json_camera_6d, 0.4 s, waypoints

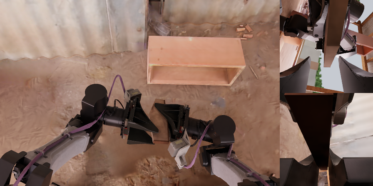R 54 49 717, -97 -25 7, 13 -68 -72, 13. L 35 116 659, 98 19 0, 14 -72 -68, 50. Camera 864, 1 -43 -90
{"right": {"position": [0.054, 0.049, 0.717], "rotation": [-0.227, 0.691, -0.686, 0.125, -0.678, -0.724], "gripper": 0.013}, "left": {"position": [0.035, 0.116, 0.659], "rotation": [0.134, -0.665, 0.734, 0.139, -0.721, -0.679], "gripper": 0.050}}

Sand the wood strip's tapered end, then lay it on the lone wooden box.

{"right": {"position": [0.066, 0.051, 0.731], "rotation": [-0.291, 0.530, -0.797, 0.228, -0.770, -0.596], "gripper": 0.000}, "left": {"position": [0.001, 0.112, 0.681], "rotation": [0.149, -0.828, 0.541, 0.092, -0.533, -0.841], "gripper": 0.031}}
